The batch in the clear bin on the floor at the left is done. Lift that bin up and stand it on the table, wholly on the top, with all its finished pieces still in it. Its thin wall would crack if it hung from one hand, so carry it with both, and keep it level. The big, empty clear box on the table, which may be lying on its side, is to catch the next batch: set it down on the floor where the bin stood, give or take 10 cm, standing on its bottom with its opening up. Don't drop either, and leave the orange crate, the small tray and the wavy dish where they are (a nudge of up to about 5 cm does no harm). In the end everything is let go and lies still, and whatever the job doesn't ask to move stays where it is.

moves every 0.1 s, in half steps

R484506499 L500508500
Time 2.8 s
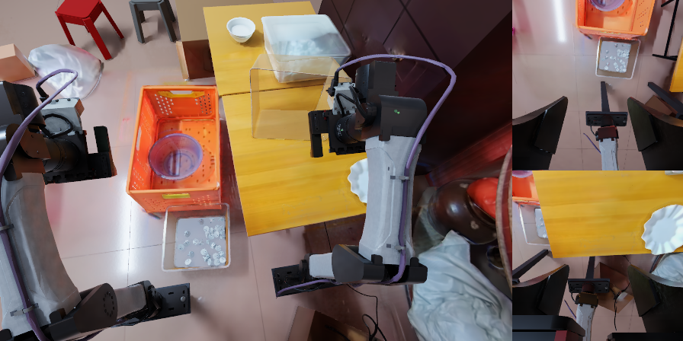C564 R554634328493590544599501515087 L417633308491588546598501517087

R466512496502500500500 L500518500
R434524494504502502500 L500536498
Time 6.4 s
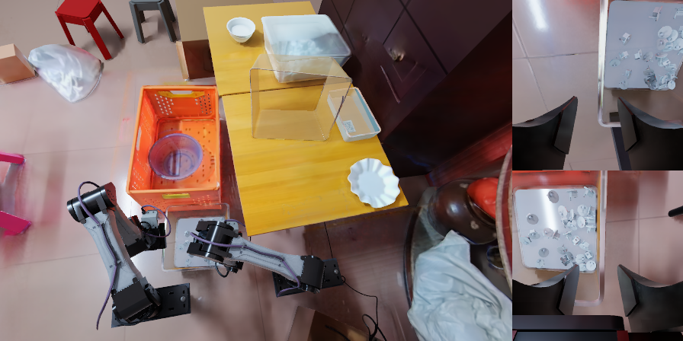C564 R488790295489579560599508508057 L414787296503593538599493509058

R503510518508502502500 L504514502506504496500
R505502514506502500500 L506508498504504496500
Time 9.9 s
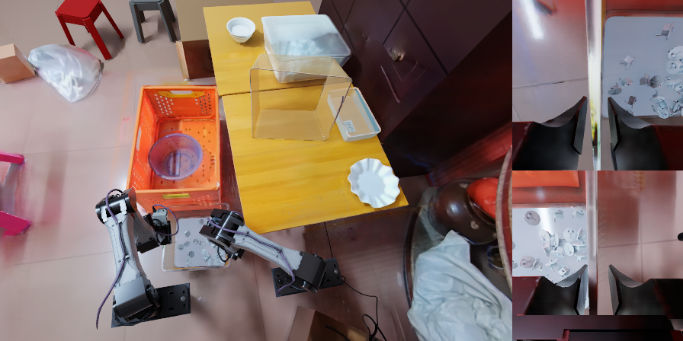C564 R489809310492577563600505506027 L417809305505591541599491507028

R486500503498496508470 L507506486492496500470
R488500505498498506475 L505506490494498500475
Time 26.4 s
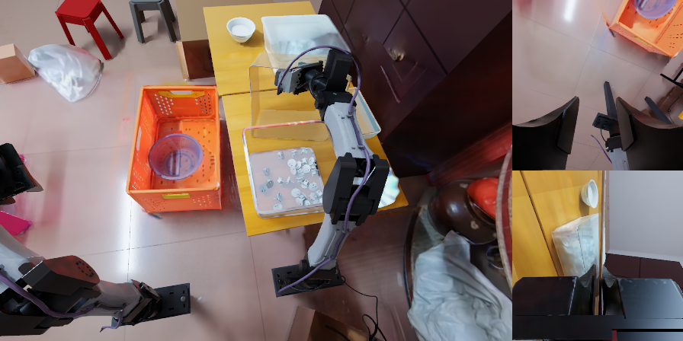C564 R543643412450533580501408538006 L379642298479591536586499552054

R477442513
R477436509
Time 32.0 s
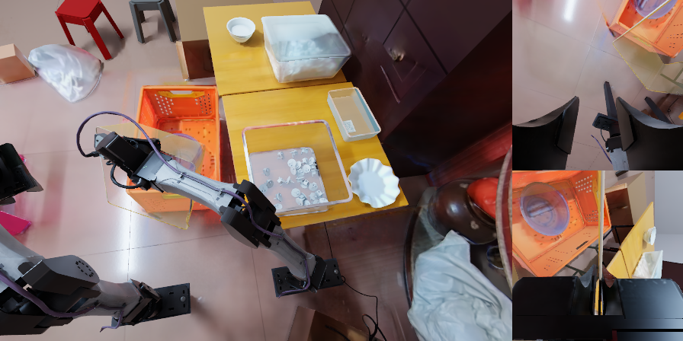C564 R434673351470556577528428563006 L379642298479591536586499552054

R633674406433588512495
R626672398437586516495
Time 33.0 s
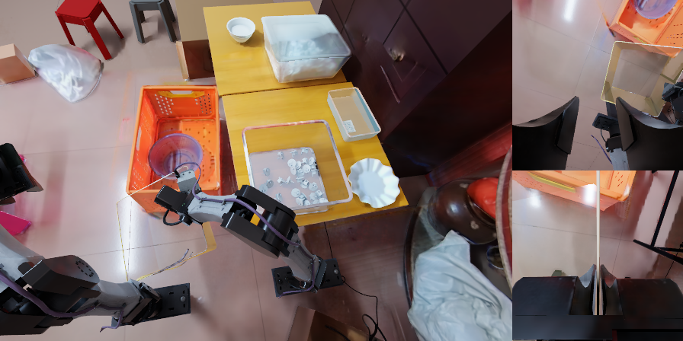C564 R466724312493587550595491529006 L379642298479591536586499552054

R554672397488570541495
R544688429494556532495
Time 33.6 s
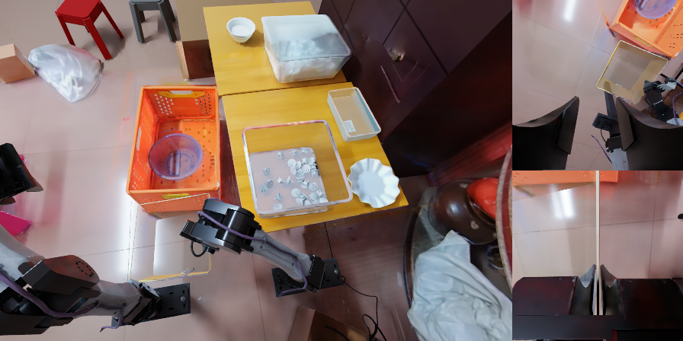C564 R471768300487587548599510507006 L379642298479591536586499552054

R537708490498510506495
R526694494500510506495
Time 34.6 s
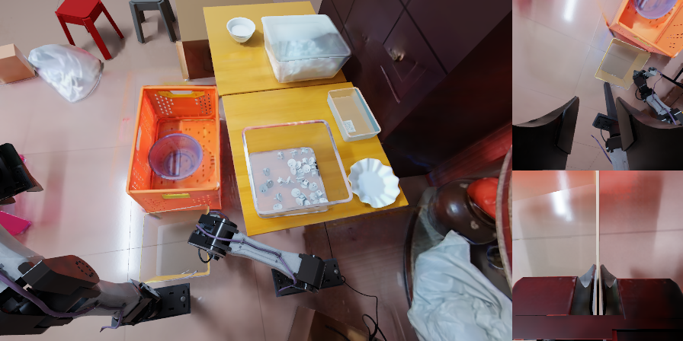C564 R465807302478584550597521508006 L379642298479591536586499552054

R587544477493512482495
R587544477493512482495
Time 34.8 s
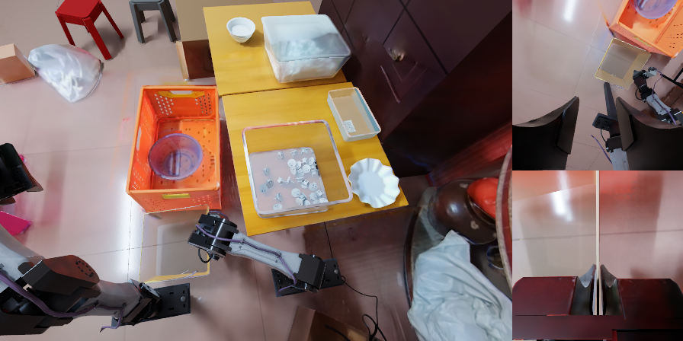C564 R465807302478584550597521508006 L379642298479591536586499552054

R589544477493512482495
R583540477493512482495
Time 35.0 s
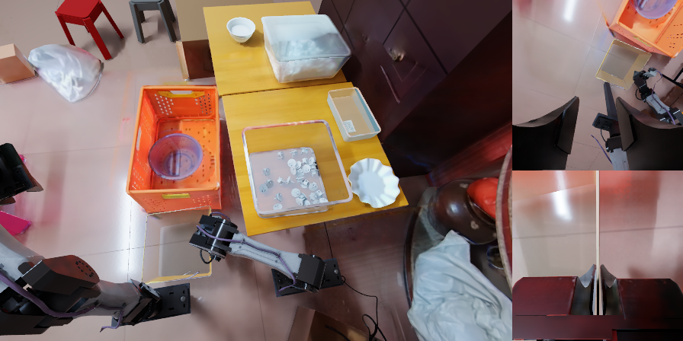C564 R468809300480585549598519507006 L379642298479591536586499552054

R567528484495510484495
R542512494497508490495
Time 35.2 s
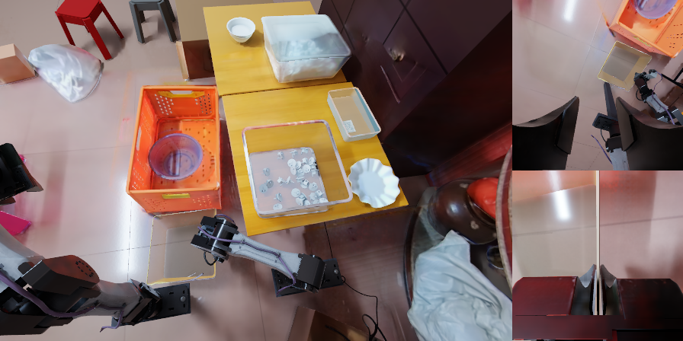C564 R472812299483586548598517504006 L379642298479591536586499552054

R524502501500504492495
R522502501502502492495
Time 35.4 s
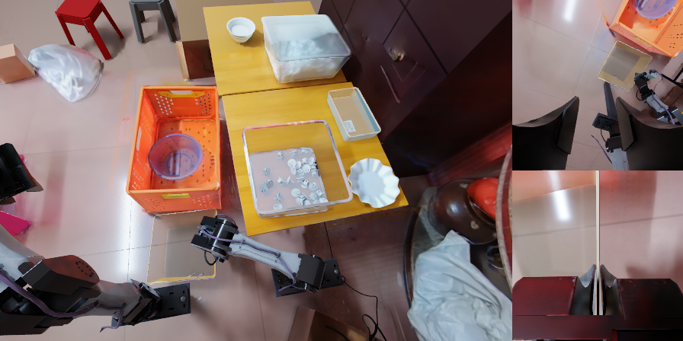C564 R473812299484586548599517503006 L379642298479591536586499552054

R518502501502500492495
R516500501502500492495
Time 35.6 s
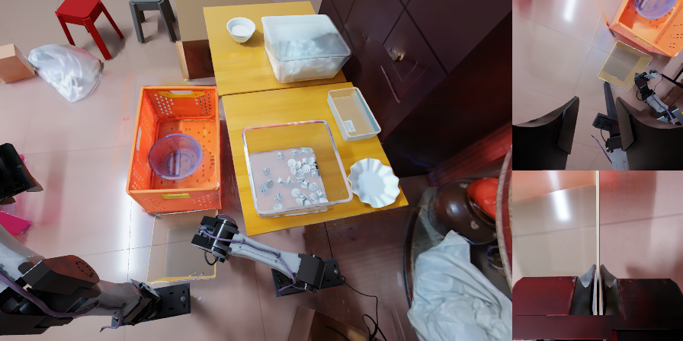C564 R473812299484586548599517503006 L379642298479591536586499552054

R514500501502500492495
R514500501502500492495
R512500503502498494495
R510500503502498494495
R506500504
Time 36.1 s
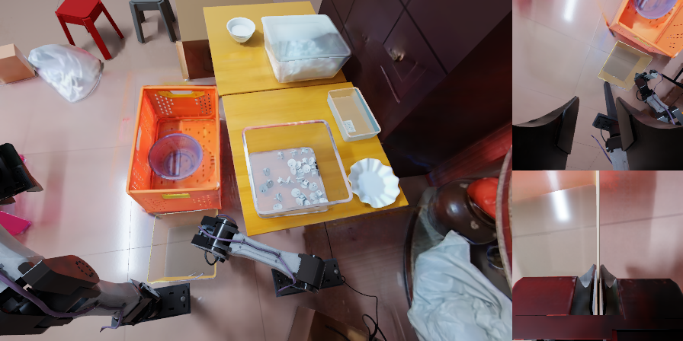C564 R474812299485586548599516502006 L379642298479591536586499552054

R504500504
R504500500
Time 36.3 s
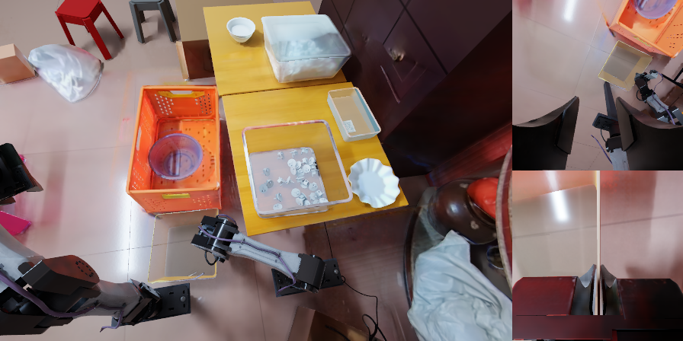C564 R474812299485586548599516502006 L379642298479591536586499552054

R504500500
hold
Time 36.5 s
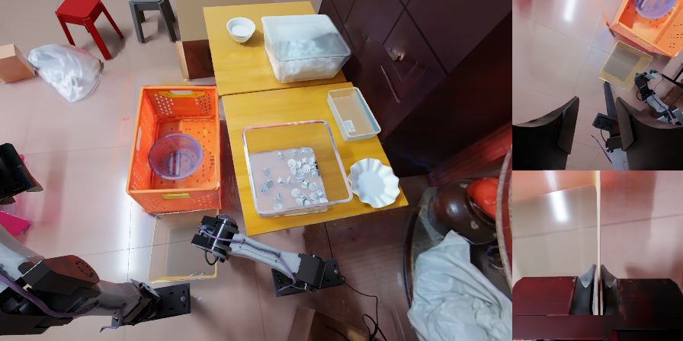C564 R474812299485586549599515502006 L379642298479591536586499552054

hold
hold
hold
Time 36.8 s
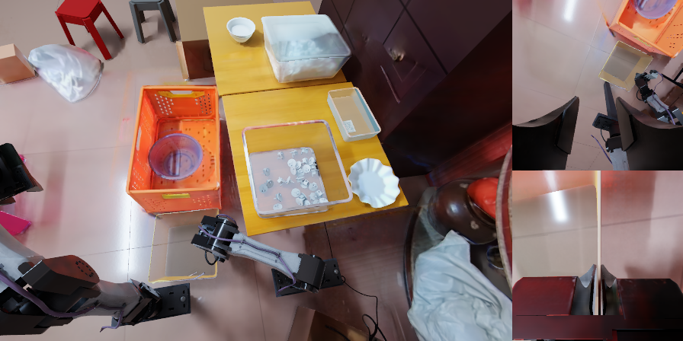C564 R474812299486586549599515502006 L379642298479591536586499552054

hold
hold
R500500498500500500534
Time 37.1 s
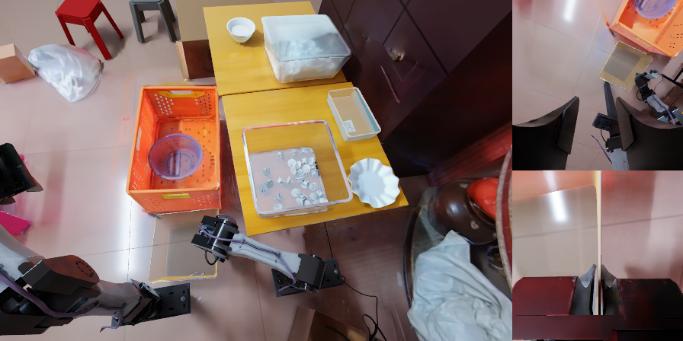C564 R475812299486586549599514503009 L379642298479591536586499552054

R498500498500500500534
R496498498498500502526
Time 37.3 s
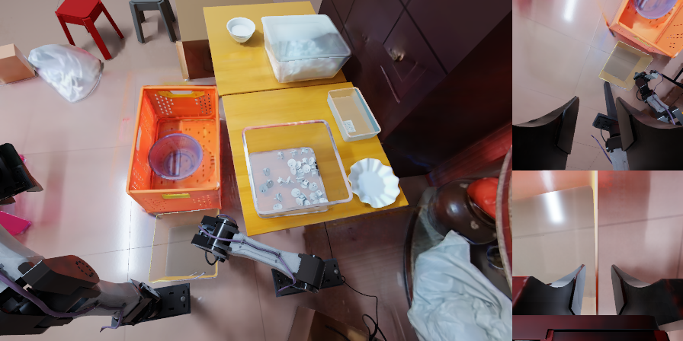C564 R476812300488586549599512503038 L379642298479591536586499552054

R490498497
R488498497
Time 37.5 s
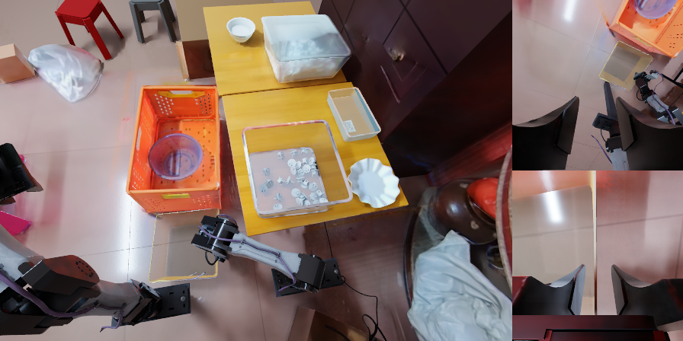C564 R476812299488586549599512503039 L379642298479591536586499552054

R486498499498500506500
R490498497
R493486490498500504518
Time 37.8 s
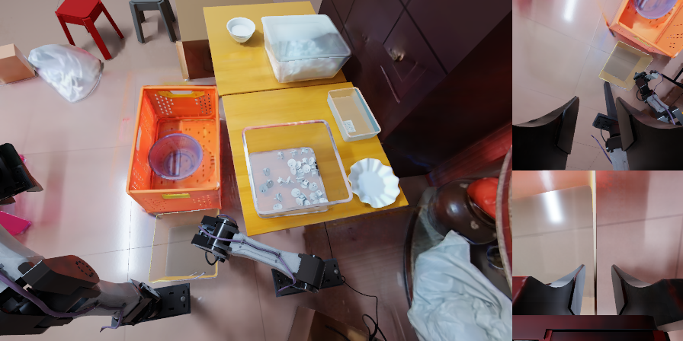C564 R476812299488586549599512503042 L379642298479591536586499552054

R495474482498500504518
R496448470498500504512
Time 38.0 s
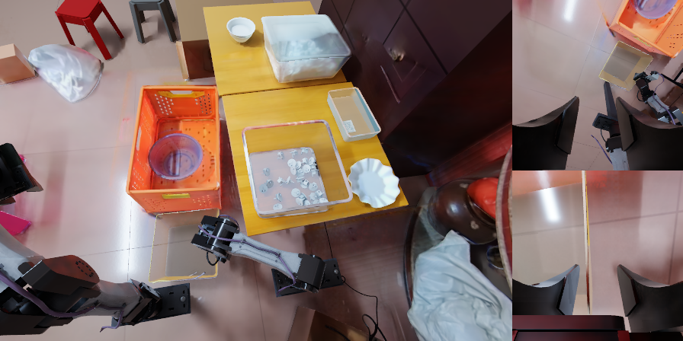C564 R480811298491587548600509503056 L379642298479591536586499552054

R486426463500500508500
R471398456503500512500
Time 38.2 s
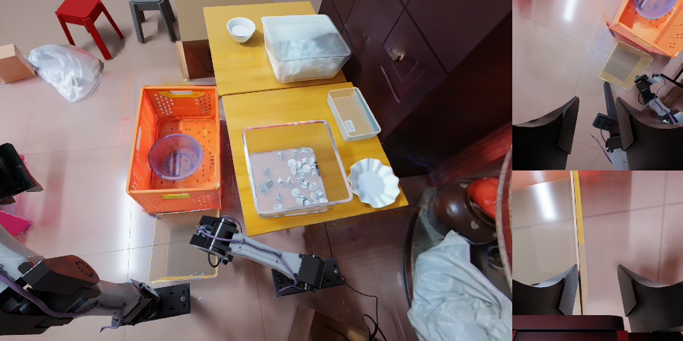C564 R482805295492588547600507503057 L379642298479591536586499552054

R463384452503500514500
R460384464505502514500
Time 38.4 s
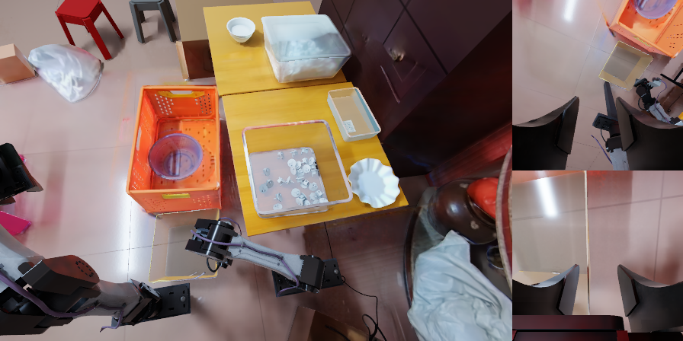C564 R480796290490588546599509504057 L378642298479591536586499552054

R461394478505504514500
R471420490505506510500
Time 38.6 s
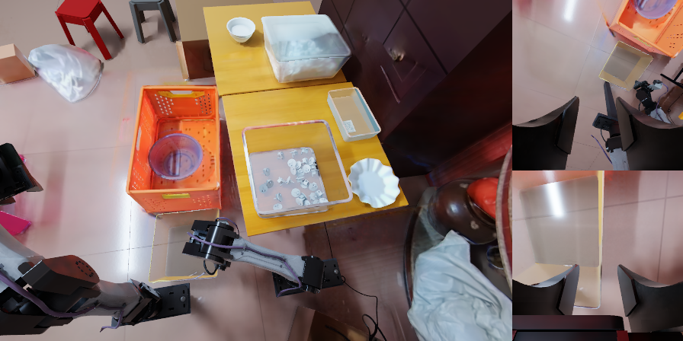C564 R476787289486587547599514504057 L378642298479591536586499552054

R484440493504504504500
R496468492
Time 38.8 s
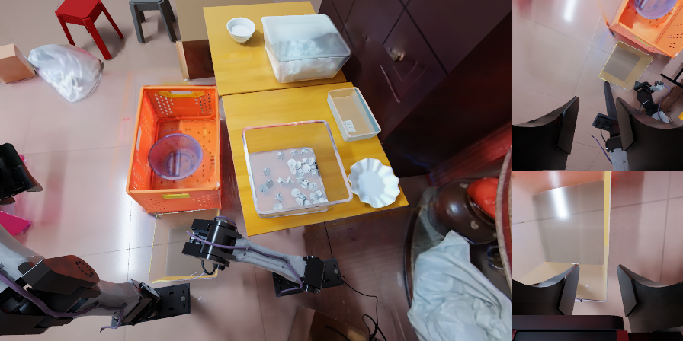C564 R475783289485587548599516503057 L378642298479591536586499552054

R502486492
R502494492
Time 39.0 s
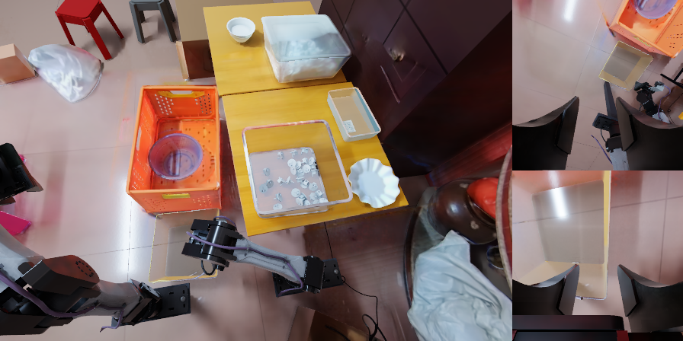C564 R475782289485587548599515503057 L378642298479591536586499552054

R502496494
R500494496
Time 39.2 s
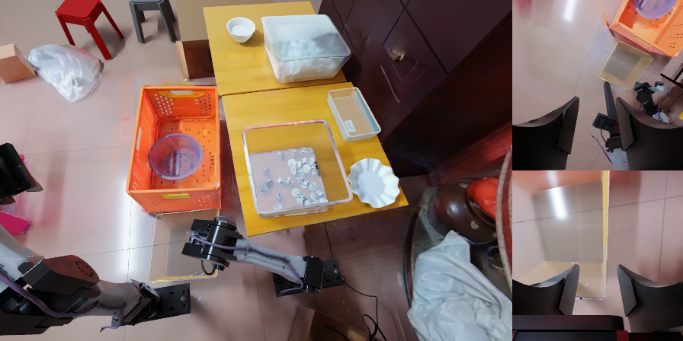C564 R475782289486587548599515503057 L378642298479591536586499552054

R498494496
R496494496
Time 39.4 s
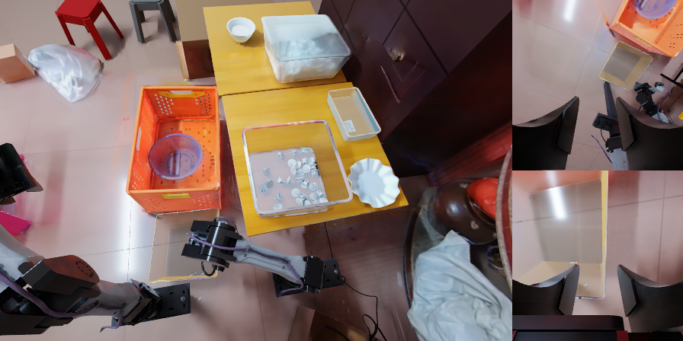C564 R476782288486587548599514503057 L378642298479591536586499552054

R494494498
R496496500
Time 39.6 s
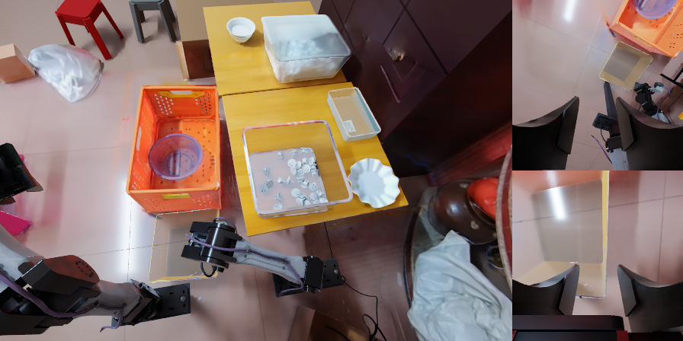C564 R475781288486586549599514503057 L378642298479591536586499552054

R498498502
hold
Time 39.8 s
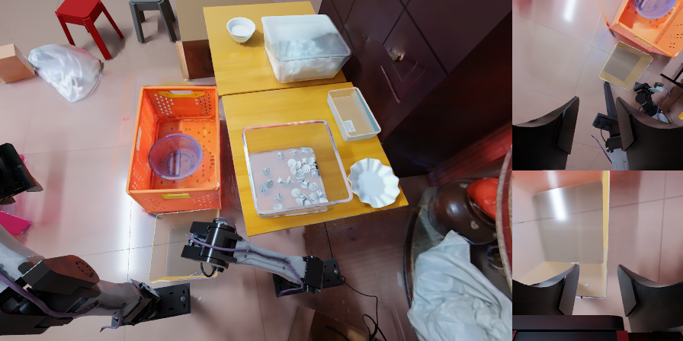C564 R475781288486586549599514503057 L378642298479591536586499552054

hold
hold
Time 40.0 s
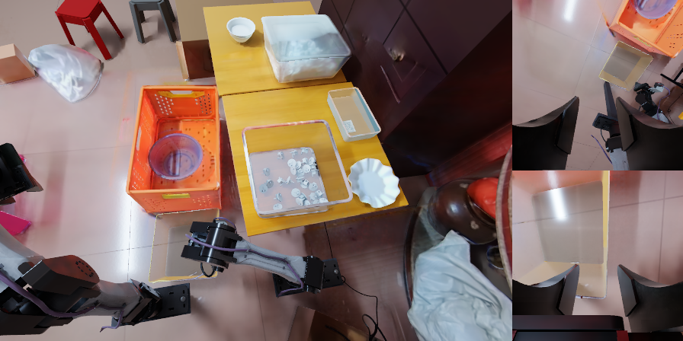C564 R475781288486586549599514503057 L378642298479591536586499552054

hold
hold
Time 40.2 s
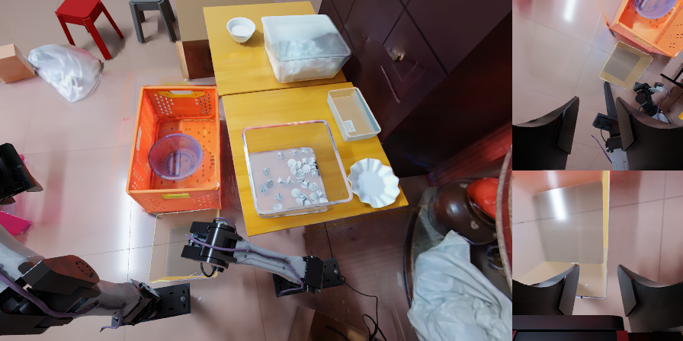C564 R475781288486586549599514503057 L378642298479591536586499552054

hold
hold
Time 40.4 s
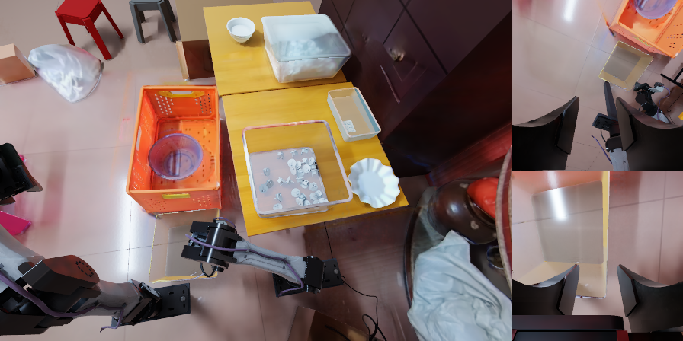C564 R475781288486586549599514503057 L378642298479591536586499552054

hold
hold
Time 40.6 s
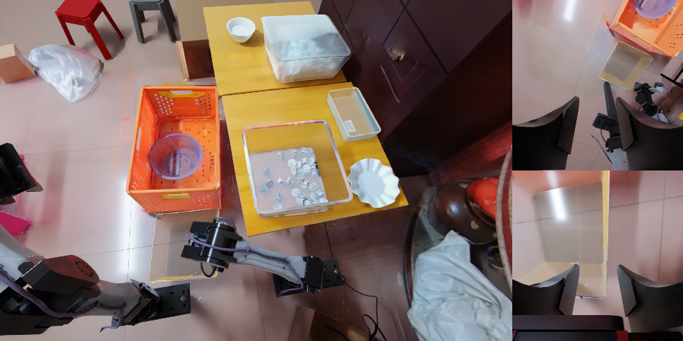C564 R475781288486586549599514503057 L378642298479591536586499552054

hold
hold
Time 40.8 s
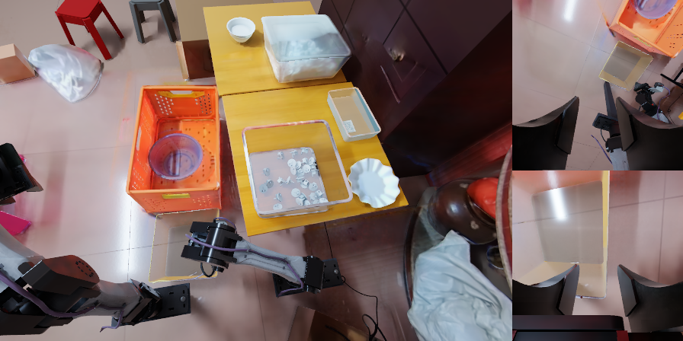C564 R475781288486586549599514503057 L378642298479591536586499552054

done
